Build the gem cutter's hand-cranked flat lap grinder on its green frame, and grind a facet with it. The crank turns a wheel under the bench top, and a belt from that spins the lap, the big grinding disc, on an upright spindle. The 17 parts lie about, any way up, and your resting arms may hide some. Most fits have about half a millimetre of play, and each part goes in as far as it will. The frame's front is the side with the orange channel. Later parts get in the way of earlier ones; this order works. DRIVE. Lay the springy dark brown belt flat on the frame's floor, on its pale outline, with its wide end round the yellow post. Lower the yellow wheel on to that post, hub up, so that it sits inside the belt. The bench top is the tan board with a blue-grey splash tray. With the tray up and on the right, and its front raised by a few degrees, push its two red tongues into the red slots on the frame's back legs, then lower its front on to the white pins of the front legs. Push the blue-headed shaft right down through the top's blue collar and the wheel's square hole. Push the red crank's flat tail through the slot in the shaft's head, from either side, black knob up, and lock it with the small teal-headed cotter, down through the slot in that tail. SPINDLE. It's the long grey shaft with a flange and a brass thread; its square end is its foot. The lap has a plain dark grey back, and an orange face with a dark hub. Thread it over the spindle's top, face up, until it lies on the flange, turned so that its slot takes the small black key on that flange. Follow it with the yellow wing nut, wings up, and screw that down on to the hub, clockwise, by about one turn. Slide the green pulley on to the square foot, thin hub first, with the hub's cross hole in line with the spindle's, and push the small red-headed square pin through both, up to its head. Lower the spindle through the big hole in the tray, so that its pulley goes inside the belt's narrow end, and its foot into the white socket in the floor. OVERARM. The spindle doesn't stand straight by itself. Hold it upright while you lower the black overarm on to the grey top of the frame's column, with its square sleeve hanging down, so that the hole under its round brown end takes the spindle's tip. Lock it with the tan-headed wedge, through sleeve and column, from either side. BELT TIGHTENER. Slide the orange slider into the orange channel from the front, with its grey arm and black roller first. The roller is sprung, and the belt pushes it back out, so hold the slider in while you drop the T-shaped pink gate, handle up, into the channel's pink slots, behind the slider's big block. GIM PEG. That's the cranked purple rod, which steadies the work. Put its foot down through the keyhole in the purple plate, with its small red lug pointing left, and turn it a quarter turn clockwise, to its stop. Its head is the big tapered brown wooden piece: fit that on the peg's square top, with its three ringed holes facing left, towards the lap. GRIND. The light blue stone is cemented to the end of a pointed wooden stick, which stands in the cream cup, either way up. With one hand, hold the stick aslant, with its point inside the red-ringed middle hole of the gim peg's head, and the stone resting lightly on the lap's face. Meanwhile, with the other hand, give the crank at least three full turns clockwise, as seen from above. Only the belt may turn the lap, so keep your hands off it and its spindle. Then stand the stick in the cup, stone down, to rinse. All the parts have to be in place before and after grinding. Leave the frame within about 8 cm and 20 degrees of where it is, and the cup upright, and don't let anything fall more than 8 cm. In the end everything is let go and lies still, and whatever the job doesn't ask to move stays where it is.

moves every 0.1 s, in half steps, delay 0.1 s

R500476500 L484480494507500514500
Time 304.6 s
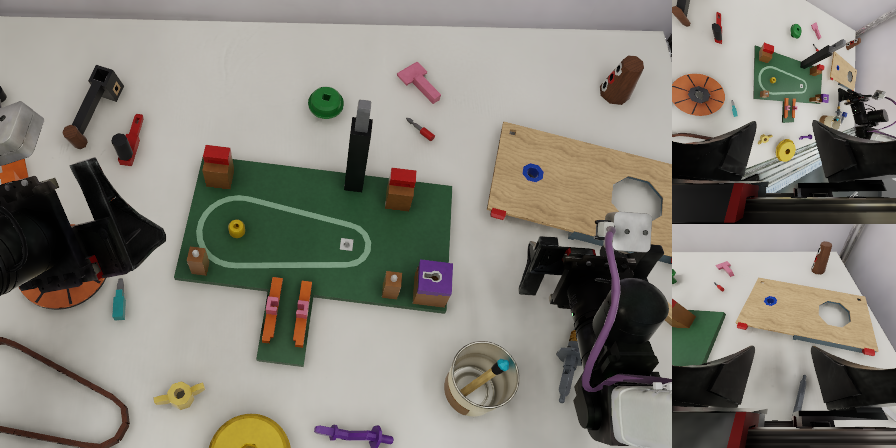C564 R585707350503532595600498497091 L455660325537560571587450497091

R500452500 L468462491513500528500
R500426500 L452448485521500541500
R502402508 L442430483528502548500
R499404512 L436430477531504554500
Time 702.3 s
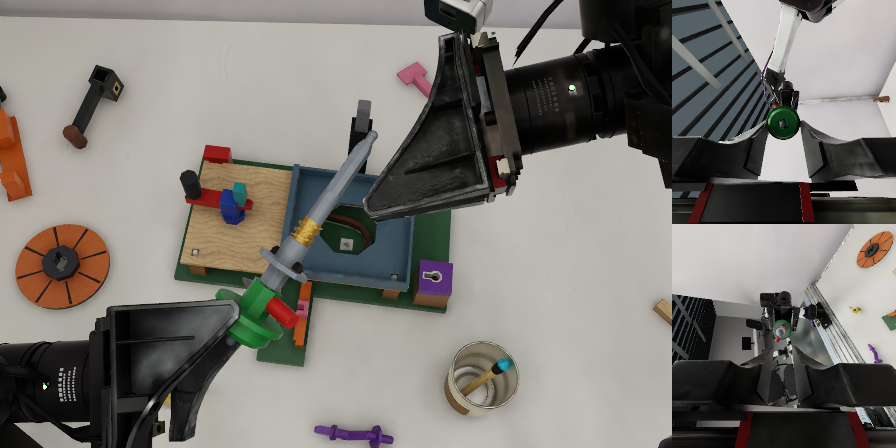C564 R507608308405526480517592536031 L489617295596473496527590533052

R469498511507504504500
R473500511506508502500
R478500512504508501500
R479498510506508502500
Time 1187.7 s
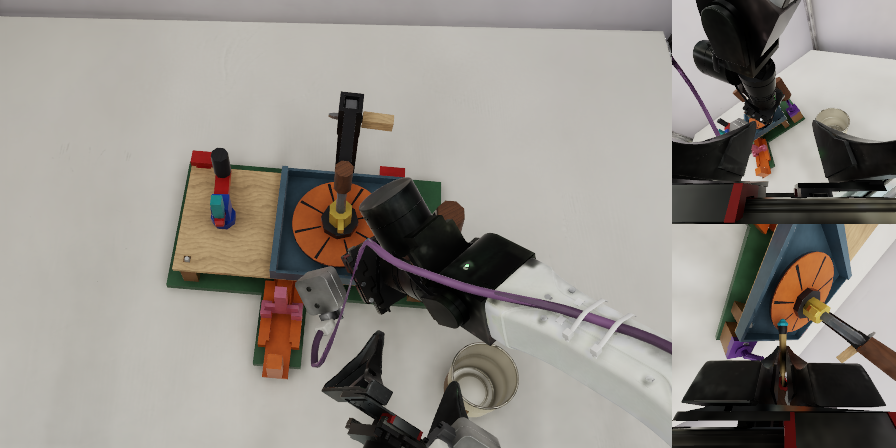C564 R525694347479582554450444566009 L527672299545497589583540460091

R510504499516492494492
R510504499516492494492
R509504501518492495492
R511502502518492495492
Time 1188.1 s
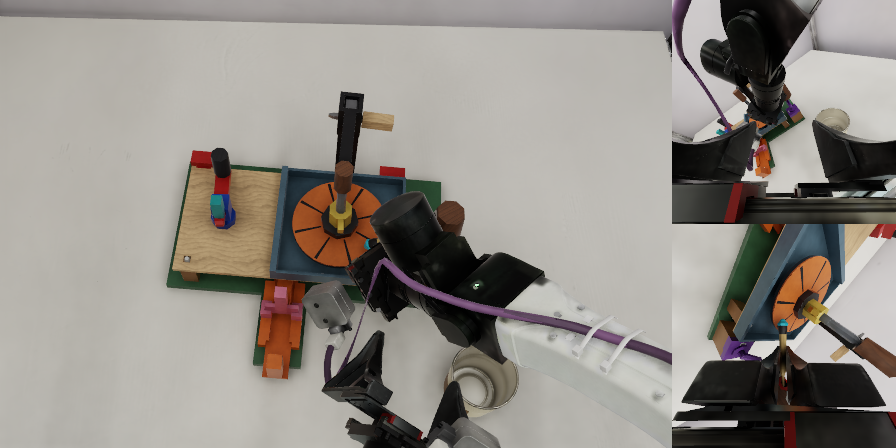C564 R525693347476578558445440558009 L527672299545497589583540460091

R512502503518492495492
R512502503512498496492
R512504503507502497492
R512504503504506498492
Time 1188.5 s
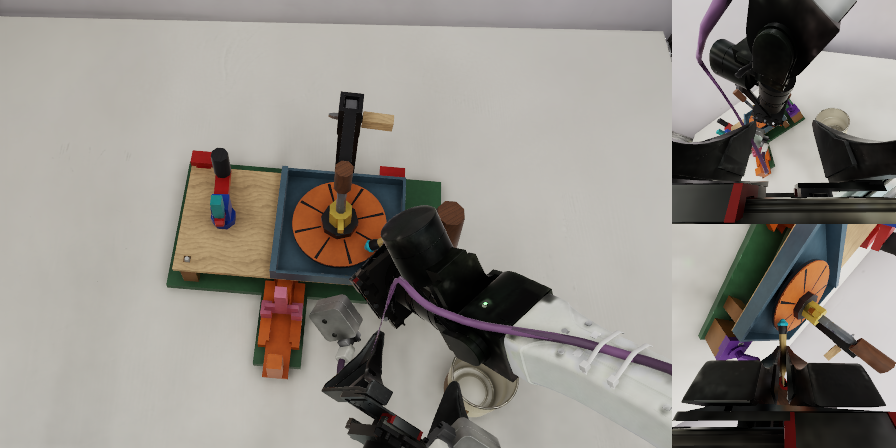C564 R525693347472574562440436549009 L527672299545497589583540460091

R513504502501508498492
R513504502501508498492
R513504502501508498492
R513504502501508498492
R513504502501508498492
R508506498498506499492
R503506495497504501492
R497506493496502499492
R497504493489510502492
R498504496483518503492
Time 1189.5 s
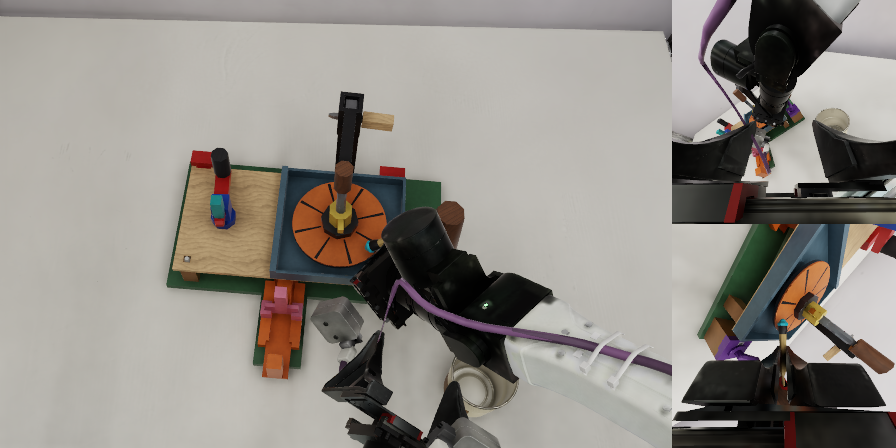C564 R525693347472574562440437548009 L527672299545497589583540460091

R498504496478524504492
R498504499474530507492
R500506500472532506492
R502506501472534506492
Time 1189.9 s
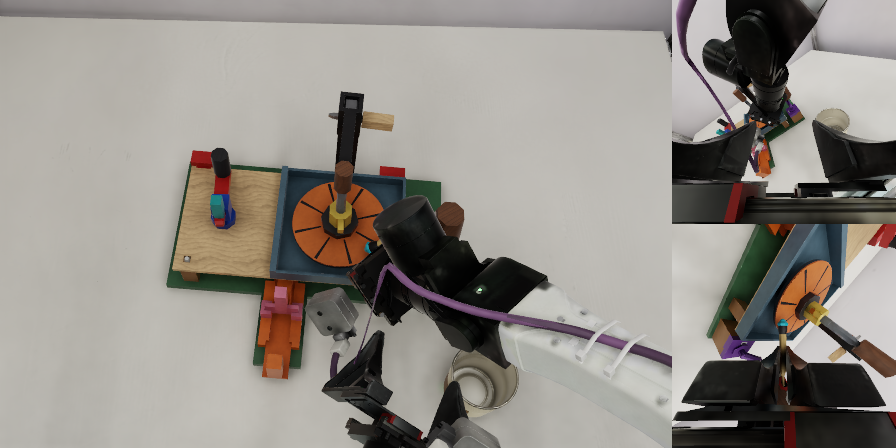C564 R525694346476580555445442560009 L527672299545497589583540460091

R502506501471534507492
R502506501473536508492
R502506501473536508492
R499506502473534508492
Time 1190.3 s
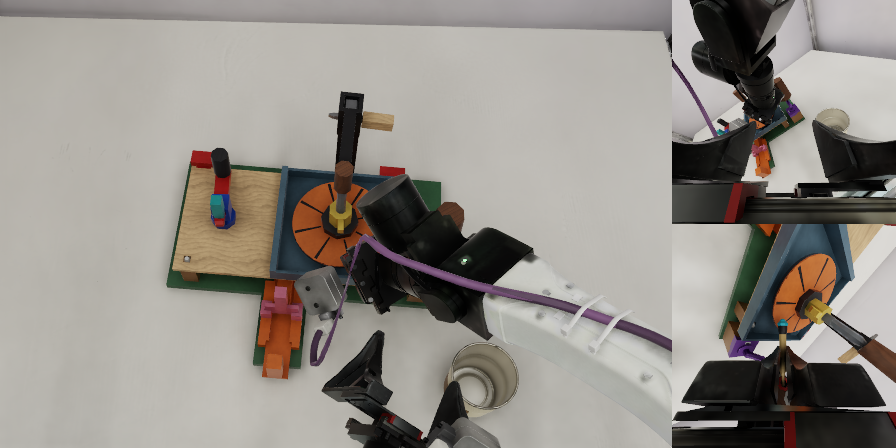C564 R526694347482586548454449573009 L527672299545497589583540460091

R499506502473534508492
R499506502473534508492
R497506501473534508492
R497506501473534508492
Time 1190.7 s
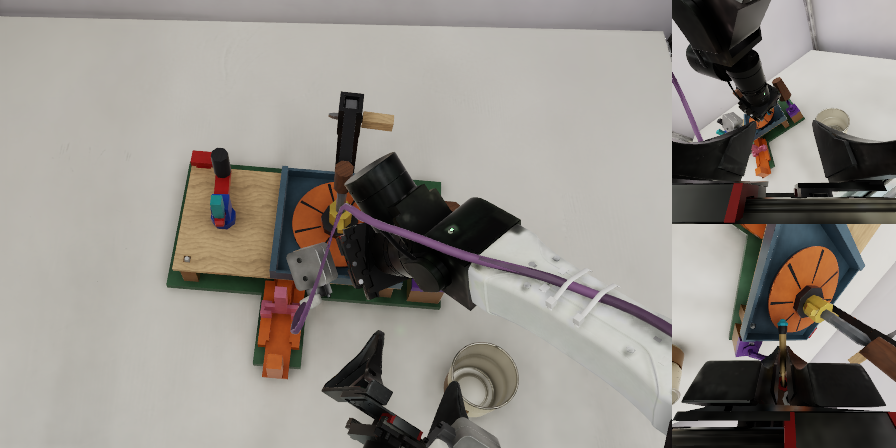C564 R526694347486591540465458583009 L527672299545497589583540460091

R496506502473534508492
R496506502472534510492
R496506502478526507492
R497506501487518506492
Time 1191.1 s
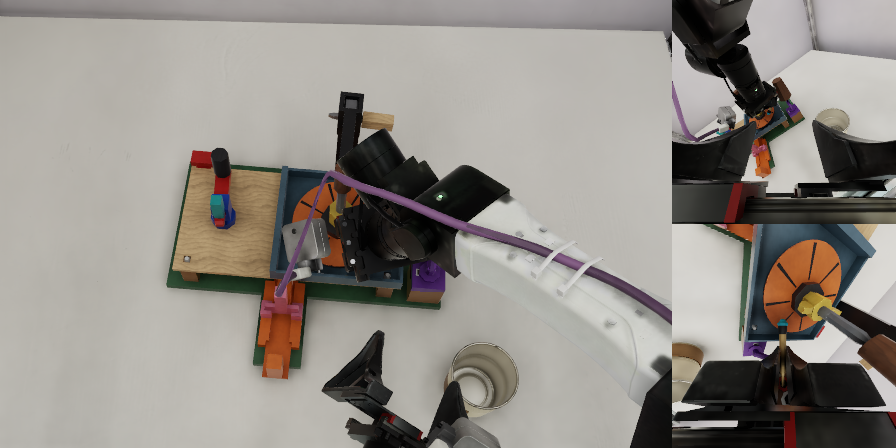C564 R526694347488594532475466591009 L527672299545497589583540460091

R497506501492512504492
R497508501493510503492
R497506501494510501492
R497508501494508501492
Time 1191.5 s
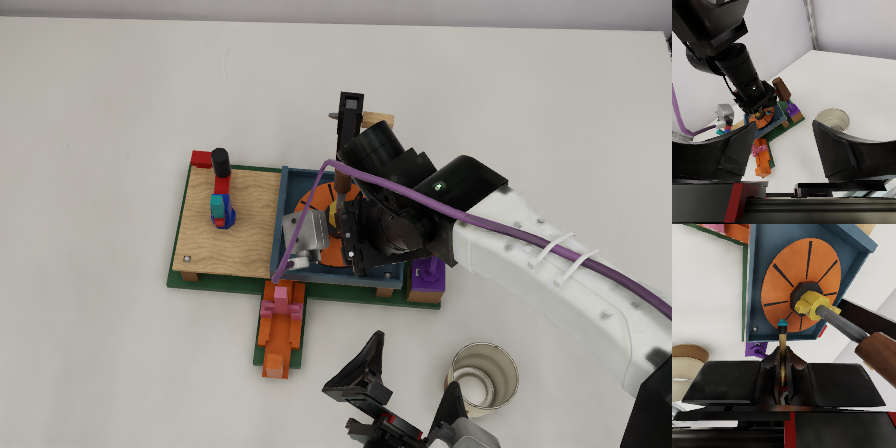C564 R526694347487595530478468592009 L527672299545497589583540460091

R497508501494508501492
R498508503496508502492
R498508503496508502492
R493510503496508502492
R487512501496506502492
R484514502495506504492
R483516503497506505492
R484516502497506505492
R484516502497506505492
R484516502497506505492
R484516502497506505492
R484516502495506504492
R484516502495506504492
R484516502497506505492
R484516502497506505492
R480518501497506505492
R476520501497504505492
R473522501496504507492
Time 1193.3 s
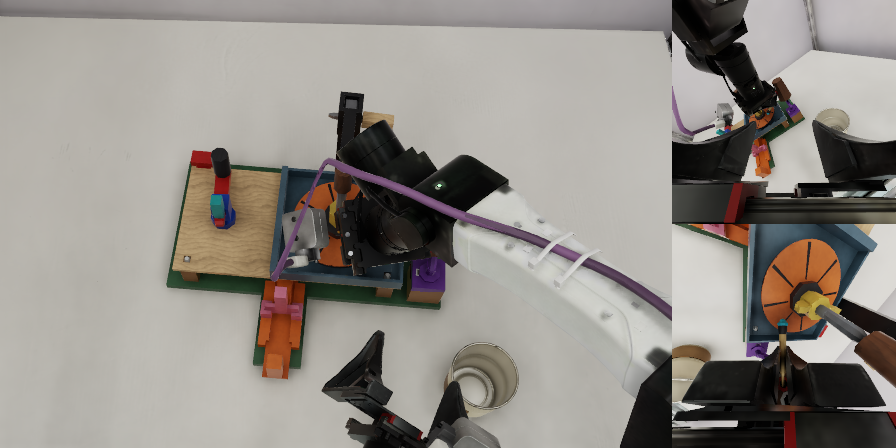C564 R526694346487595529480469593009 L527672299545497589583540460091

R470524502496504507492
R472522503496504507492
R472522503496504507492
R474522502496504507492
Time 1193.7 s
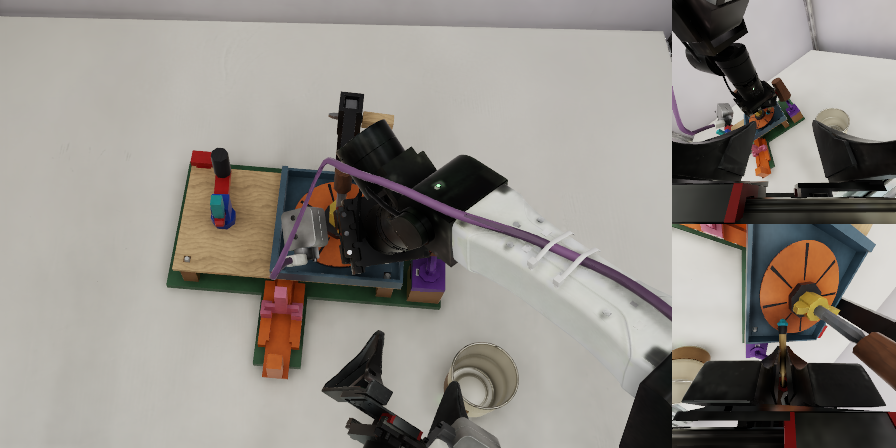C564 R525694347487595530480468593009 L527672299545497589583540460091

R476522501496504507492
R476522501496504507492
R476522501496504507492
R477522502495504504492
R477522499495504504492
R473526501494502508492
R466528504497504512492
R467528502497502512492
R468530501495502511492
R471530500493502510492
R472528498494502508492
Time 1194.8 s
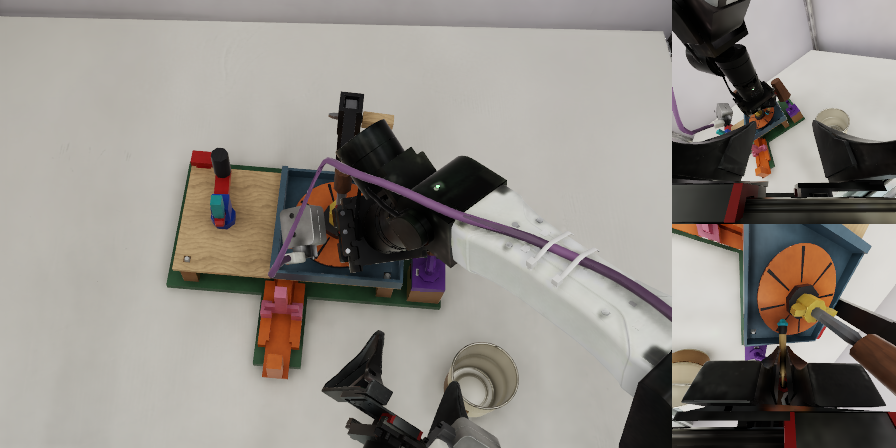C564 R525695347486594530482467593009 L527672299545497589583540460091

R472528496494502508492
R472528496494502508492
R473528497494502508492
R475528498493502507492
R481520497494500506492
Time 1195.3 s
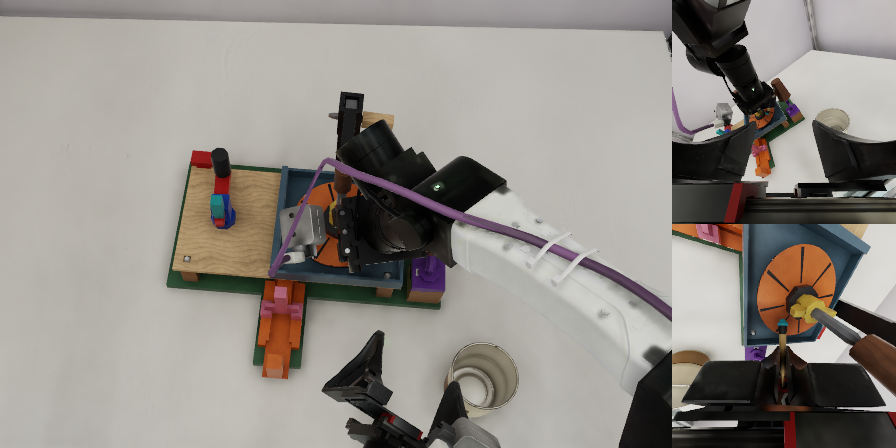C564 R525695347485594531482467593009 L527672299545497589583540460091

R486512496495500504492
R492506494
R494498494497500501492
R493498496
R493500496
R493500496
R493498496
R493498496
R493498496
R492500497
R492500497
R488494497
R485490497
R485490497
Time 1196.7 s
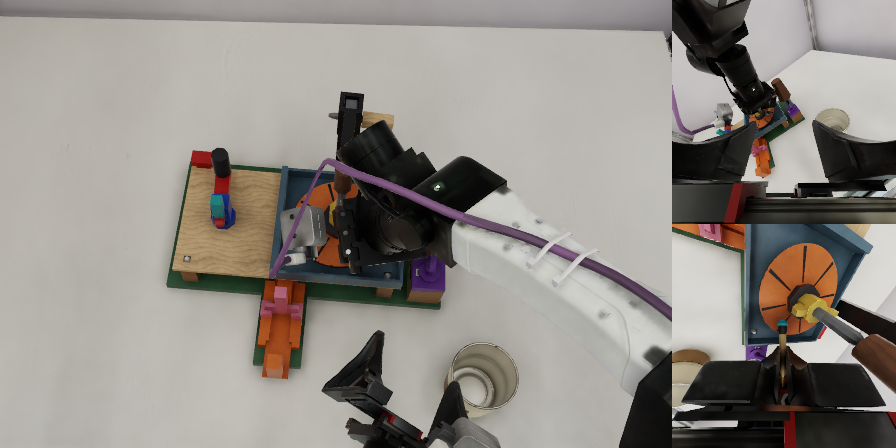C564 R525695347486594530481468593009 L527672299545497589583540460091

R484490499
R483490503
R483490503
R483490503
R482490502
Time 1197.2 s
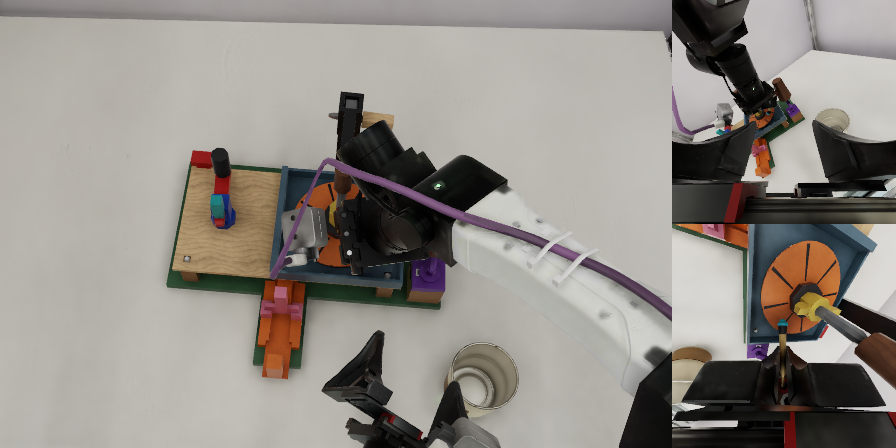C564 R525695346487595529481469593009 L527672299545497589583540460091

R485492504
R486492507
R486494507504500505492
R487494508504498505492
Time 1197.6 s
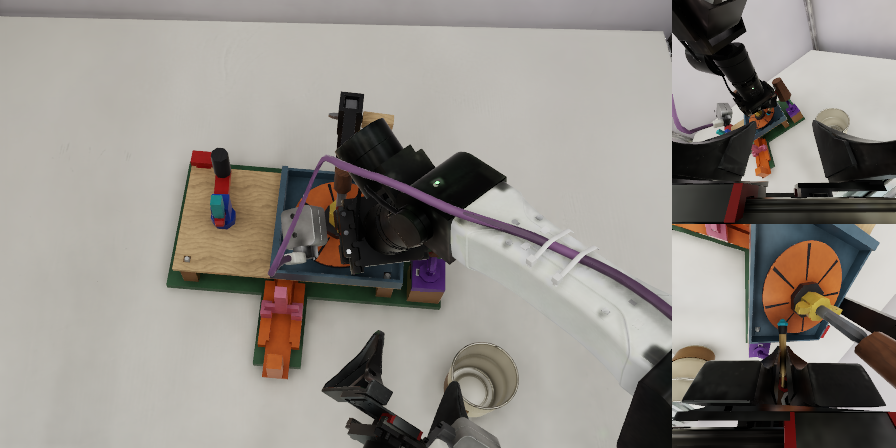C564 R525694346487595527482471594009 L527672299545497589583540460091

R490494508505498503492
R490494508505498503492
R492494509505498503492
R492494509505498503492
R493494510505498503492
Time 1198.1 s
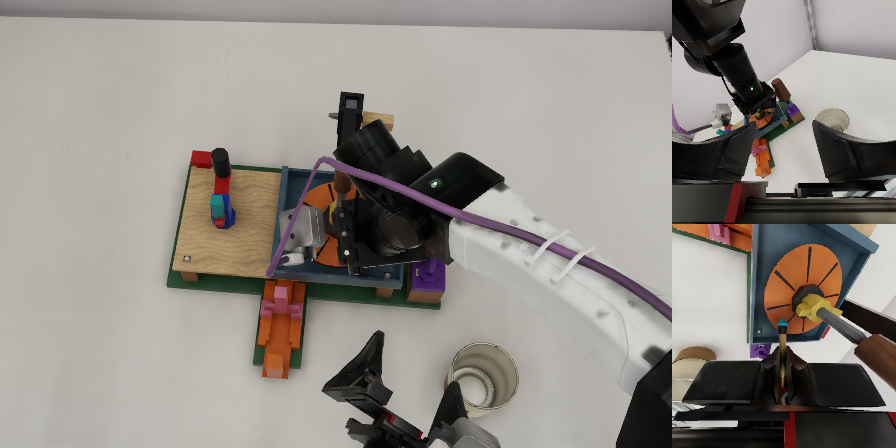C564 R525694345487595527482471594009 L527672299545497589583540460091

R493494510
R493494510
R494494508
R494494508
R496496509
R498496506
R499498504
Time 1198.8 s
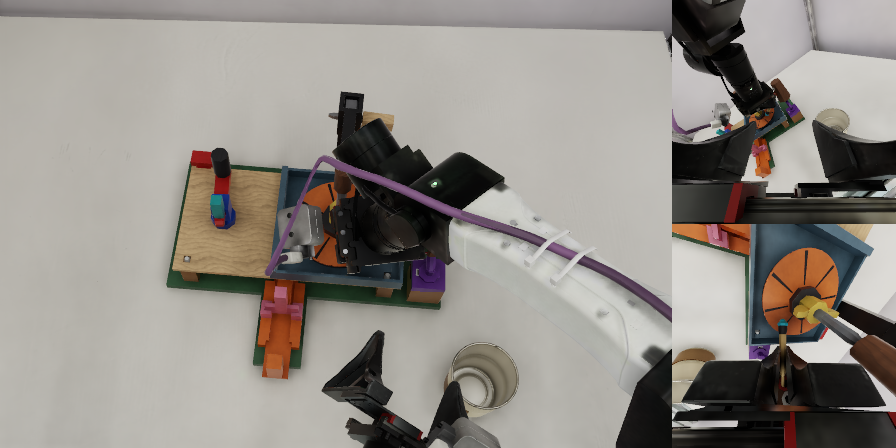C564 R524694346486595528483470594009 L527672299545497589583540460091

hold
hold
hold
hold
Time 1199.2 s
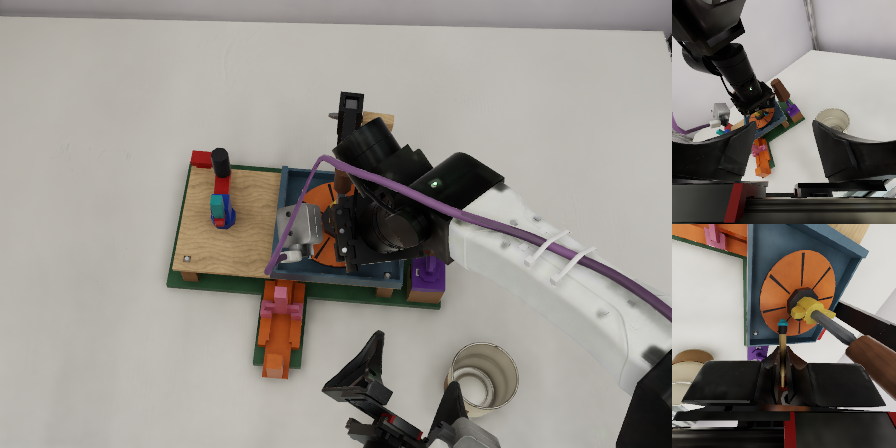C564 R524694346485595529482469593009 L527672299545497589583540460091

hold
R508502503501500503492
R510502507500502507492
R511504505499502509492
R509504501500502507492
R510500499
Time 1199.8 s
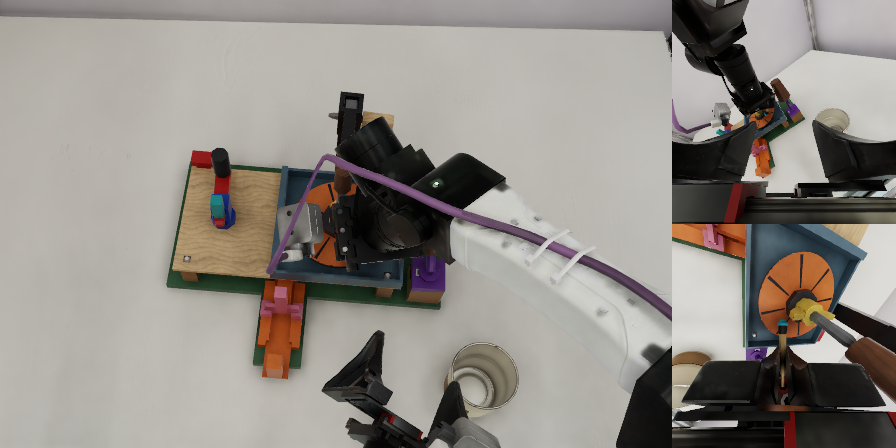C564 R524695347483594529482468593009 L527672299545497589583540460091

R507496497
R509496494
R510496492
R510494492
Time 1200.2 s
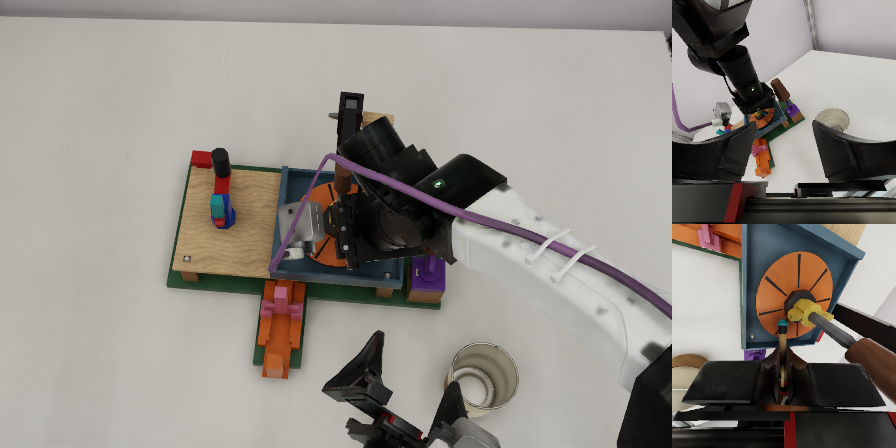C564 R523695348482594530483467593009 L527672299545497589583540460091

R510496492
R508496496
R505498496
R502498497
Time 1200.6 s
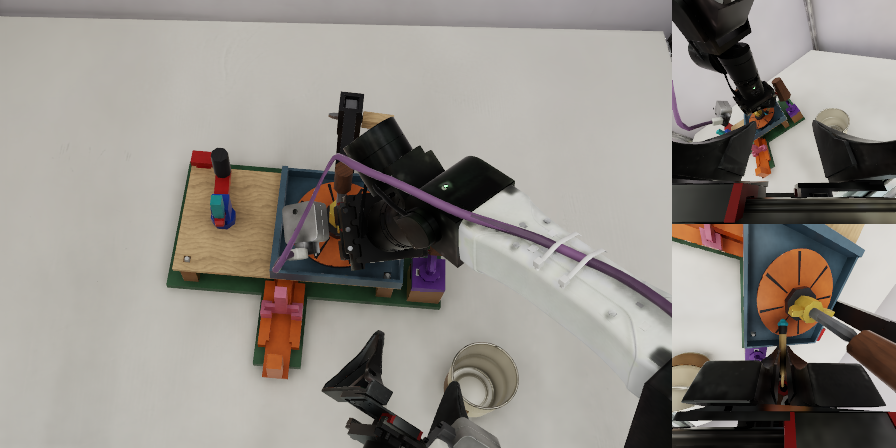C564 R524695347481594530483467593009 L527672299545497589583540460091

R502500497
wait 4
R507500497
R511500498
R511500498
R510502499
R507504500
